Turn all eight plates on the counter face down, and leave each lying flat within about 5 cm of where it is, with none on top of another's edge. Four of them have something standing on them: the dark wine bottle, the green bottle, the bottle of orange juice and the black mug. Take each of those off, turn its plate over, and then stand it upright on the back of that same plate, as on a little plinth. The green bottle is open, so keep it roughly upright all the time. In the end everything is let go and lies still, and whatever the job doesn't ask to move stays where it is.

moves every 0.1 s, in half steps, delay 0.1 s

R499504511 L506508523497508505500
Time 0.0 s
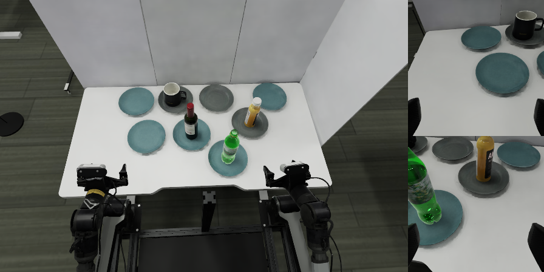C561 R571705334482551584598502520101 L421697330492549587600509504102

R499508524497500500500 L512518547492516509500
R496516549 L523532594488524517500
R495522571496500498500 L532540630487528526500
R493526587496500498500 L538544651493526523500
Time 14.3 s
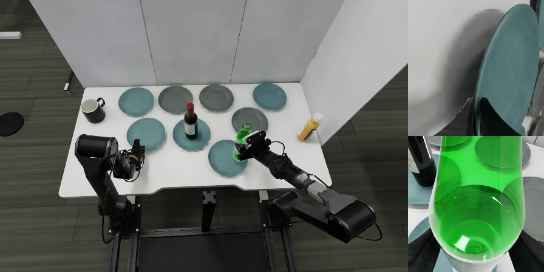C561 R546720366462557573588500547060 L434751374509564576509423563004

R619458531517548505490 L500330513561538564497
R621468527517550505490 L501358507550550596497
R622474526517550502490 L499400508539554620498
R624474524518550501490 L502422512532554628498
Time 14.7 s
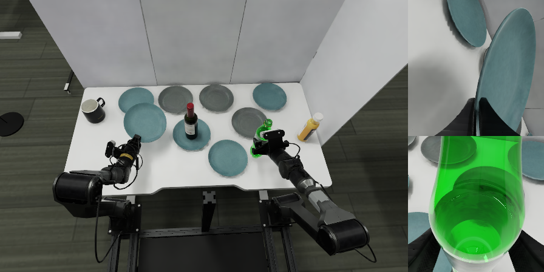C561 R566720370484557580598500520060 L434728375510544589548419534003

R624468524520550499490 L502436522530554632498
R625466526522550498490 L501440524530552634498
R627468525520550497490 L502448529530552634498
R628472523519548495490 L502450534531552633498
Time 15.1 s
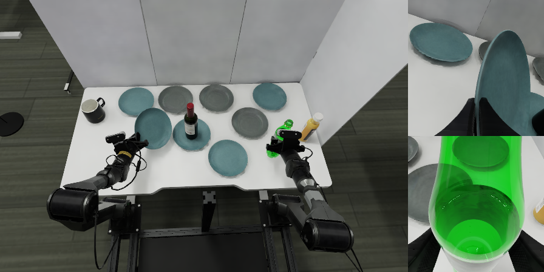C561 R586722371508557582600499491060 L435722376510542590597474501003

R620472523519544495490 L501456537529550630498
R611468522519538495490 L502462542527550631498
R590460523519528492490 L503470546526550633498
R574454526521522491490 L504476548526548633498
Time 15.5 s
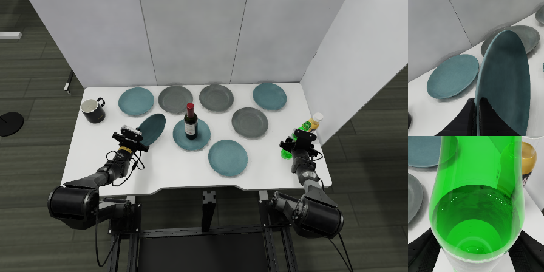C561 R604726370527558576594499467060 L436719380510539591583547471003

R547450527521512491490 L504482553526548630498
R528448526521506491490 L503484556529548627498
R517448525521502491490 L503498549524536598498
R514450524519502492490 L503508539520526571498
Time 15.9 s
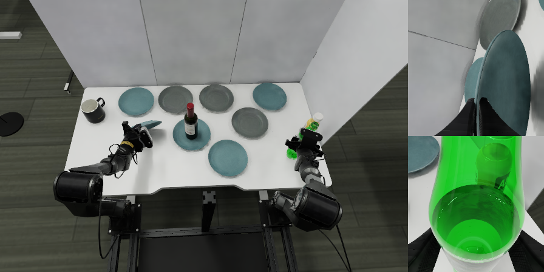C561 R609726371533558575592499460060 L436722386511539591520589460003

R514450524518502491490 L502496529519514536498
R514450524518502491490 L498488520514504514498
R513456520517500492490 L498482514510500503498
R507470512511500494490 L497480512509498498498
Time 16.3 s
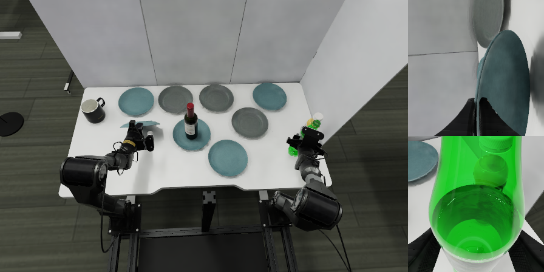C561 R611723373535554577591499459060 L437725389511537592495593463003

R501484504506500498490 L497480510508498497498
R500492500 L499480511508498497498
R500496500 L499480511508498497498
L499482508508500497498
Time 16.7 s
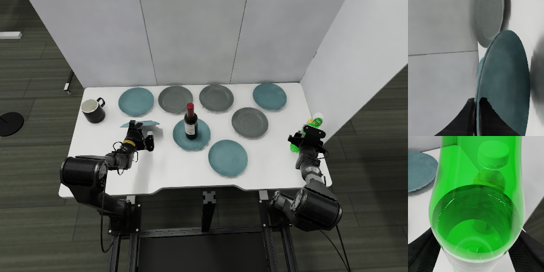C561 R612721374536551579591499459060 L437725389511537592495593464003

L499486506506500498498
L501490504
L501494502
L501496502
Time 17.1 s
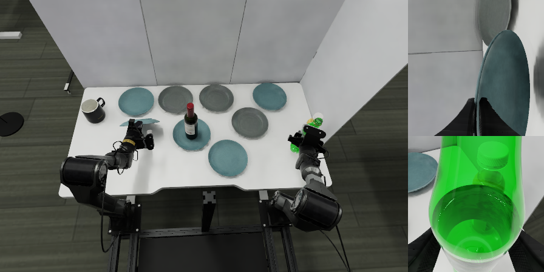C561 R612720374536550579591499459060 L437723390511534593496594466003

hold
hold
hold
R500516500 L504500499501498492498
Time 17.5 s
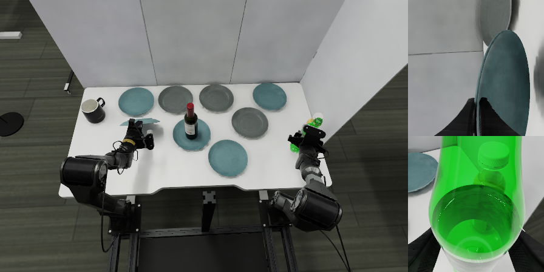C561 R612720374536550579591499459060 L437723390511534593496594466003

R500534500 L509500498502496480498
R499544498 L509510498501496479498
R496554495 L508526497499496483498
R495548494 L505534493498498491498
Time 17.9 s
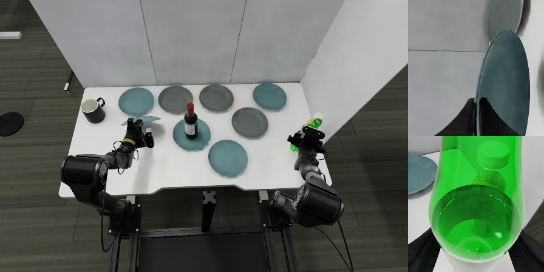C561 R612723375537548580591499459060 L437722391511530595505595469003

R496540495 L504532492
R496530495497498502509 L501522489493500498514
R495524494 L502516486490500497510
R494520492497498502519 L505526471482500496524
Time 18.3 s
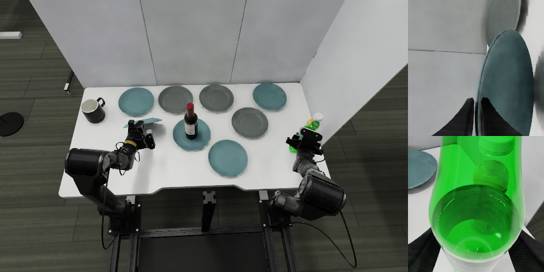C561 R612726375536548580591499460060 L438724391512529595507595470009

R497520490495500504519 L506540457475500497517
R490524472491502505531 L511562446468502495529
R481534454485502507522 L510578441462502494520
R466526425483502508511 L506590447461498493528
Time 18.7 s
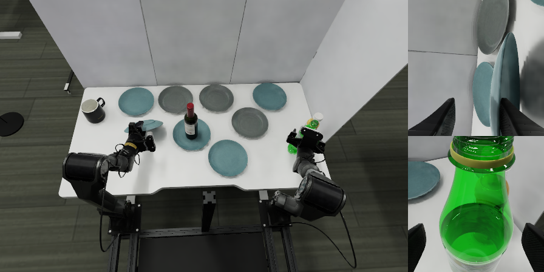C561 R612722376537542583592498460094 L439727387513536592510592462043

R456524402482500509500 L507598451462498494519
R469492435489492489500 L506602462462498494526
R487464477494486469500 L502600470463496496517
R500438516492478445500 L501582482471494495520
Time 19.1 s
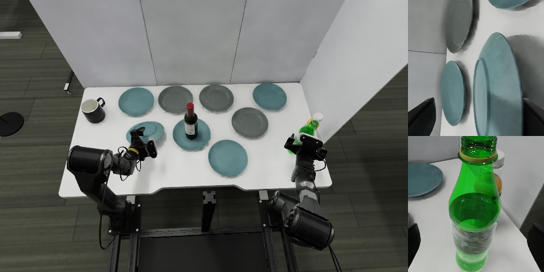C561 R608716367538538584592495461100 L440739382514551585513584448078

R500422536489470427500 L501568489475494494512
R490430549481466418500 L504546482483496495506
R483444556474462416500 L505532471489500499500
R477468564466462412494 L506520457490502500500
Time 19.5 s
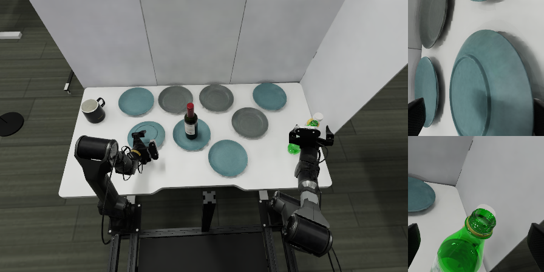C561 R608699373537522590587457475100 L440747381514558580516579440093

R473488570461462416494 L505518445487504500500
R467516577456460415494 L504498443487504500500
R465530584454460419500 L503476449490504500500
R459554593452458420500 L541476442489522506500
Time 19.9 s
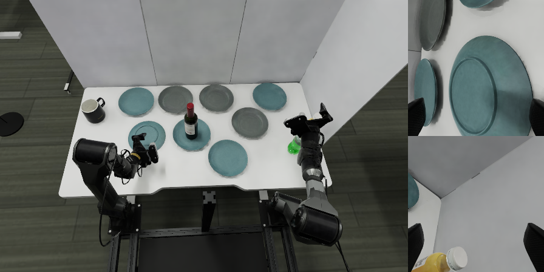C561 R604691385528518594557418499093 L441745377515557580516579441093

R454572600451458422500 L578486434489540511500
R457598600449462436493 L617502425489560519483
R460616598449466449493 L637510422490572523483
R470636588449476471493 L648516426490574523476
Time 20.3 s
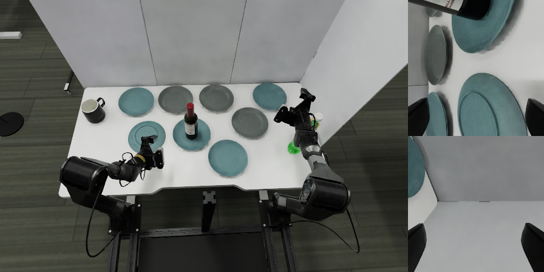C561 R598697403516528595513404526087 L456739369532558575498580440082

R474648580450482486500 L652516434493572523484
R479656570449490500500 L653518435496570524477
R481660566448494508500 L650526432497566525484
R481656556445496511500 L642530434499560524487
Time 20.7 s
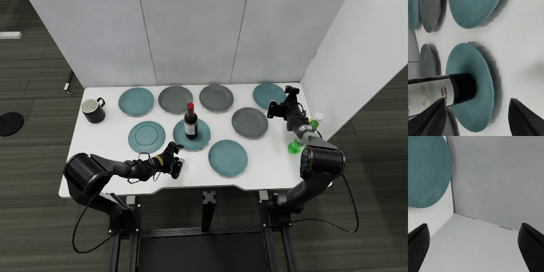C561 R595714419511545589500411545082 L483737361555560558467580449052

R480652549445496511500 L637532438500556523494
R480630533449494510500 L606532447501544520500
R479612519455494508500 L581530454501534517500
R483584498467496506500 L538530467500520516500
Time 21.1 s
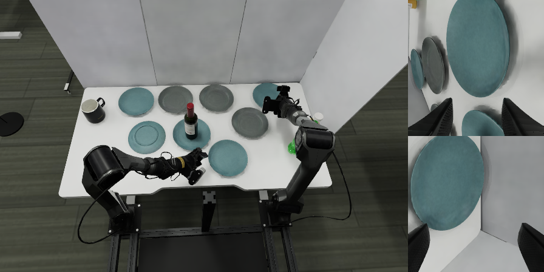C561 R593730430507562578502422562082 L506738354566561543450579464043

R489562486475498504500 L510530477496512514500
R491550479480500503500 L492530483494506512500
R491546479482500504500 L488530484493502513500
R493546478482500504500 L487530487494500512500
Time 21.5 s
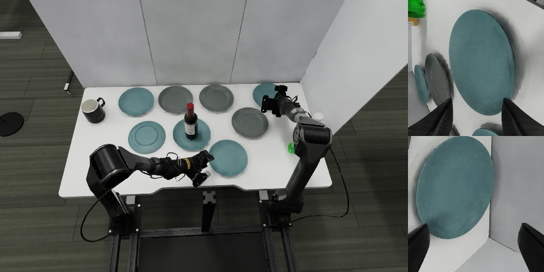C561 R592733432506566575502425566082 L510738352568561540447579470043

R491546476482500504500 L487528487494500512500
R494540479484500502500 L489522489495500509500
R495528484488500502500 L491516492495500507500
R498518488493500501500 L495510494
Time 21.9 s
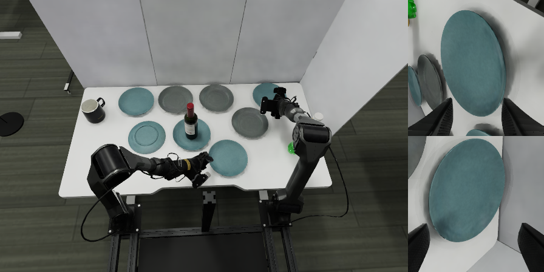C561 R591737430505570571503429570082 L509741351566565539444576468043

R499508493 L496506495
R499504496 L498502497
hold
hold
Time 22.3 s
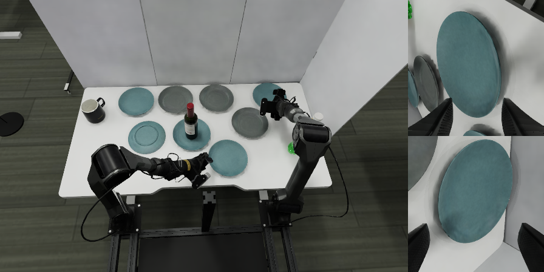C561 R591739429505572569503430572082 L509741350565566538443575468043

hold
hold
hold
R504518512 L507512502
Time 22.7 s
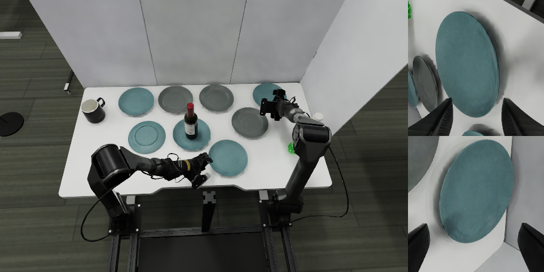C561 R591739429505572569503431572082 L509742350565566538442575467043

R509536521501502502500 L514526504
R512556531 L523544510
R514560540 L531550516503502495500
R515548544507502499500 L539542523505502493500
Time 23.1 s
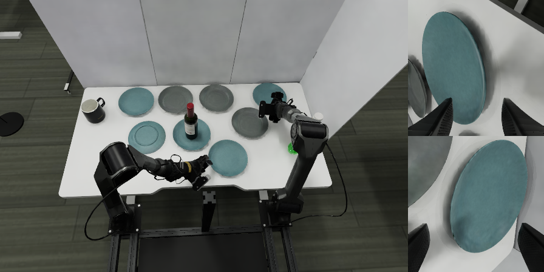C561 R591748430505574567503433574082 L509749350563569537440572466043

R513534546507502499500 L541532526504502492500
R514514547507502499500 L544514529505500493500
R516502549507502499500 L546504530505500493500
R515504542 L542494528505500493500
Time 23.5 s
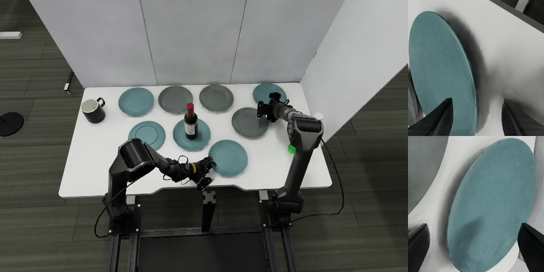C561 R592754437505572569503431572082 L514755352563568536441573466043

R513504533 L535492525503500495500
R511506520 L525494519
R510506510 L516498513
R508504501500502500476 L506496508502502499477
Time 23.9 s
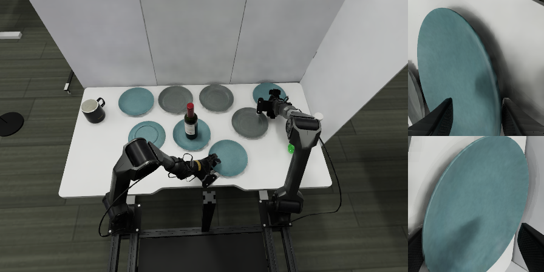C561 R592754442505571570503430571082 L519755355565567537442575467043

R509504495500502500476 L504490505502502499477
R509498493500502500469 L502486506503500498469
R508492491502502499480 L502482506503500498479
R509486493503502500471 L502444506512500483493
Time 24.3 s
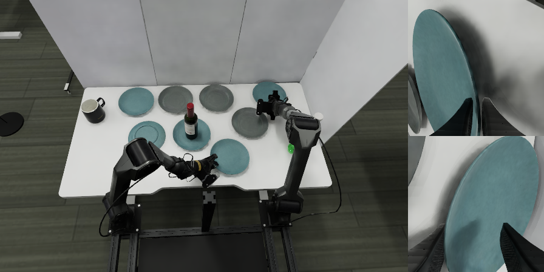C561 R592756440505573568503432573044 L519755355564567537442574466006

R508480494504502499480 L498414504518498471500
R510472497507502499471 L497364502510488451500
R510470497507502499480 L506316508502480432500
R508436491526504497494 L513316510467460416497
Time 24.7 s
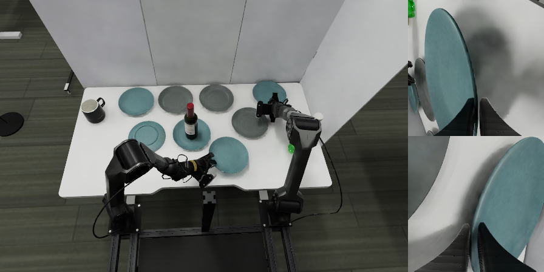C561 R592756438504574567503432574006 L517745354570558541453581466004

R507412477539504497500 L515336509438450409497
R507372477557518514500 L513378507412446411497
R507328489573530534500 L513408507399448414497
R510318513573548570500 L515430509393448419497
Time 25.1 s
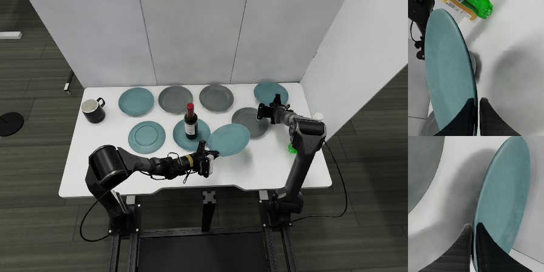C561 R591747432506563578510422562003 L518724355578541546503572431004

R512332521565556599498 L520438512391450420497
R511374524547558621498 L527442515391450420497
R512406521536556630498 L531444516391450420497
R513426526529554630498 L535450518391452420497
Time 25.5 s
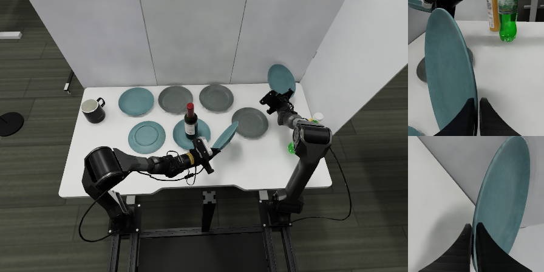C561 R591728434507543590566430528003 L519720356579541547548508412004

R514430530527554631498 L536456520391452423497
R514432534526554630498 L540466522389452424497
R517438538526554630498 L543474522390452426497
R517446540525554631498 L546484522393454426497
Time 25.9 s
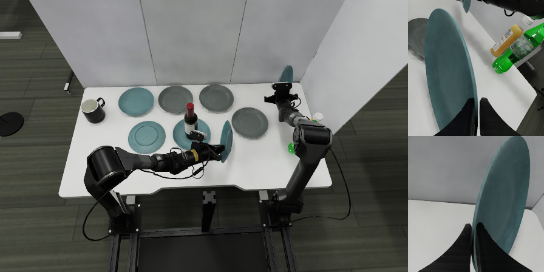C561 R592723437508540591600493495003 L523718359579540546561438450004

R516456543526554633498 L550490524394454428497
R519468546523554632498 L543500522420464441497
R518474549523552632498 L536506520446474454497
R520480551525552628498 L527492515475486469497
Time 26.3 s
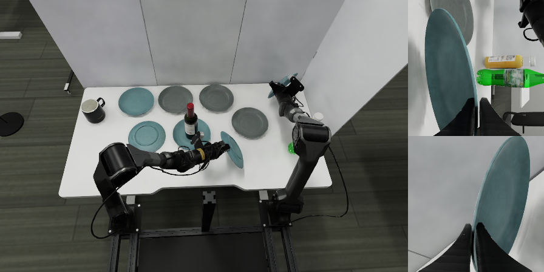C561 R594721443510539592571562466003 L528723361579542545542410510004

R521486552525550625498 L520474512494494479497
R520496545522540595498 L515472509503500488497
R519506536517530570498 L513472507507500489497
R514494524514516534498 L513472507508500491497
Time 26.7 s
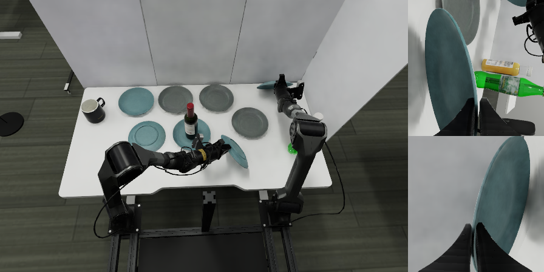C561 R596724450511539592508591460003 L530725362579541545534409521004

R512488516512508516498 L512472508508502491497
R510484510508504504498 L511474507508502494497
R512484508507502499498 L508478507506500495497
R511484507506502498498 L504486505
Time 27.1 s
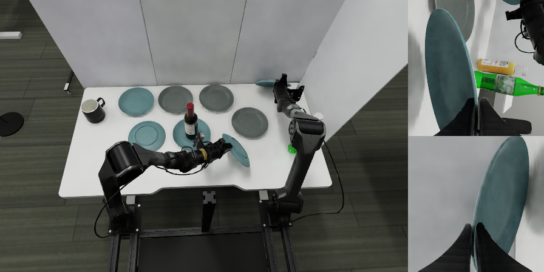C561 R596725451511537592495593463003 L531723362580538546532407520004

R511484507506502498498 L501492502
R509484508506500498498 L500496500
R508484507
R505486503
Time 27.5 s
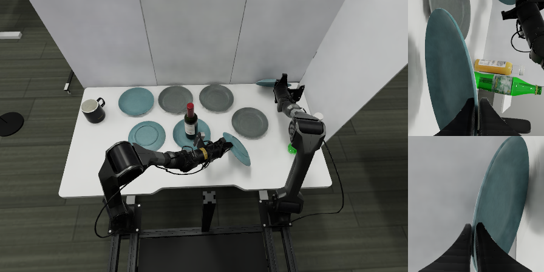C561 R597725452512537592495593464003 L531722363581537546532407518004

R502486503
R500488503
R498488501
R498492501
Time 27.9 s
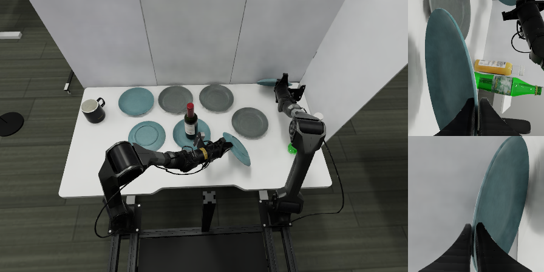C561 R598724452512536593496593465003 L531722363581537546532407518004

R498494501
R500494500
R500494500
R500496500
R500496500
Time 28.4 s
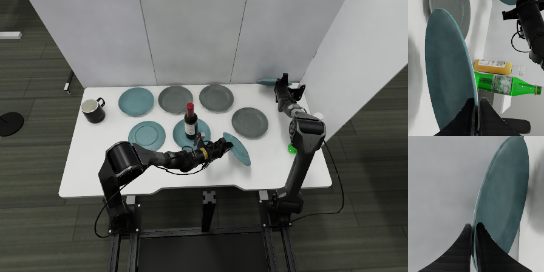C561 R598724452512535593496594465003 L531722363581537546532407518004

R500496500
hold
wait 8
R499510496 L500516500
R499520493 L500534503
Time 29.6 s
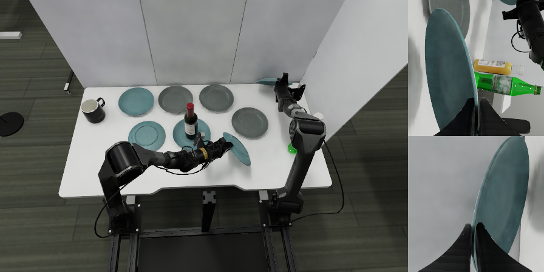C561 R598723452512535593496594465003 L531722363581536546532407518004

R499526493 L500536503
R499532493 L497540500
R500532490493502501514 L493532498495500504514
R499532486488502502510 L490522497495500507510
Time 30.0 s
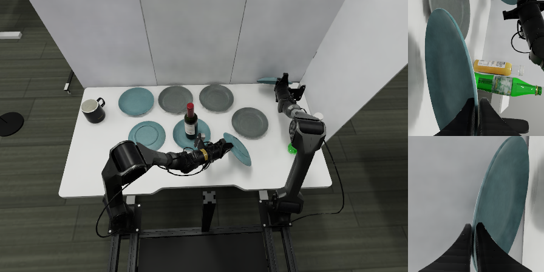C561 R598723452512532594496595468004 L532724363581535547530406517005

R496544472481502502524 L480532491490500513524
R494556457474500503517 L466544483488502520517
R492576448465500505528 L457566478484502528528
R491592443461500505519 L455580475482502532520
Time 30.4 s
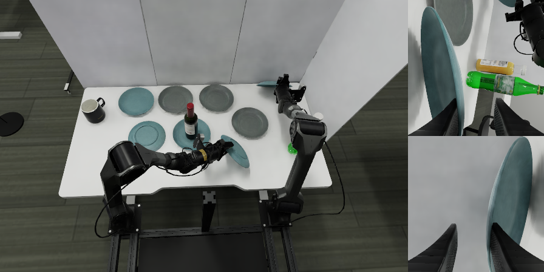C561 R598724449513536592495593464035 L530725362580538546533407519034

R492606448458498505527 L457592478480500533528
R492614451458498505519 L461598480479500535519
R493616462461500505525 L469600486480500533525
R495620471461500505516 L474606490480500533517
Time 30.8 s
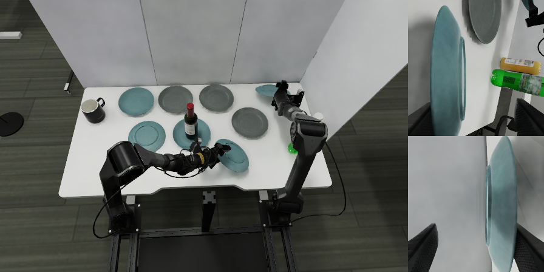C561 R597733444511549586494587451071 L526734359575551542544414525070

R495616478462500504519 L482598494484500531520
R496602485468500505512 L488584497485500527512
R497574480477500503506 L475562491489500519506
R495556471482500504500 L459546484491500515500
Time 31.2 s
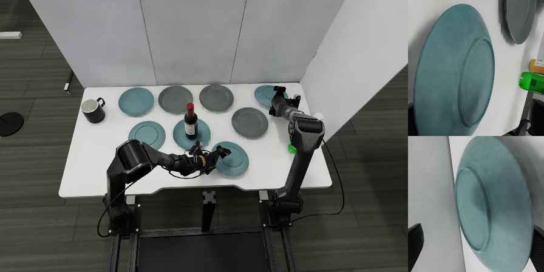C561 R596745442510561579493580440094 L525745358569562538554421530093

R494544457484500502500 L450536476492500512500
R491540443482500504500 L446526474492498512500
R491514443484500502500 L453496476495500509500
R493486449488500502500 L458474479495500507500
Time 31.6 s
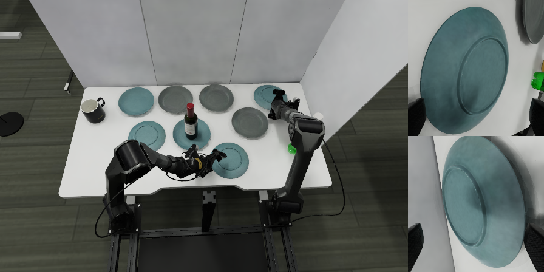C561 R596748438510564576492577437094 L519747355567565536557424531093

R471474457487494500500 L459480487518520519500
R448478457483490501500 L458494492539538536500
R411488458478482502500 L453500499563558550500
R381496459477474503500 L450496504577568556500
